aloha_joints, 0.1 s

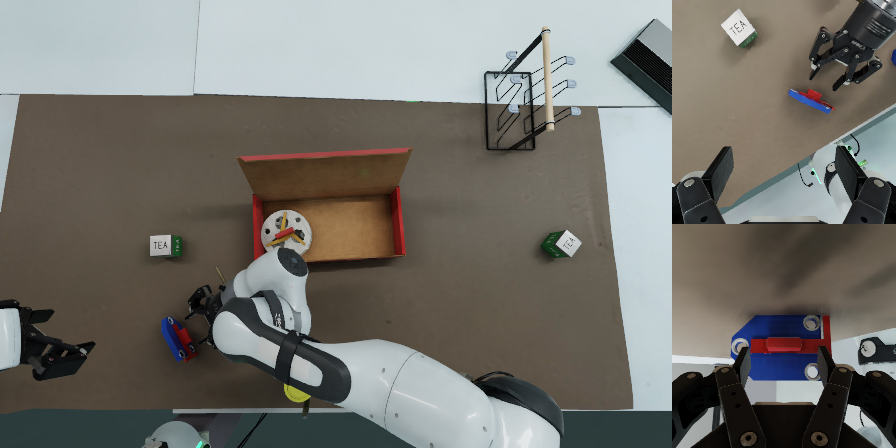R joints 31 46 29 -87 51 138 72, 329 315 59, -44 70 -57, -85 -53 0, 62. L joints 21 -36 -15 -131 -12 94 47, 362 427 303, -4 -6 -100, -55 -83 7, 88. Camera 458 11 882, 15 -2 -99, 1 -100 2
[0.366, -0.626, -0.259, -2.285, -0.209, 1.635, 0.826, 1.00, 0.546, 0.802, 0.513, -1.514, 0.885, 2.404, 1.249, 0.70]

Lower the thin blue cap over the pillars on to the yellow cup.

[0.366, -0.627, -0.259, -2.285, -0.209, 1.635, 0.826, 1.00, 0.545, 0.792, 0.512, -1.523, 0.878, 2.397, 1.252, 0.70]
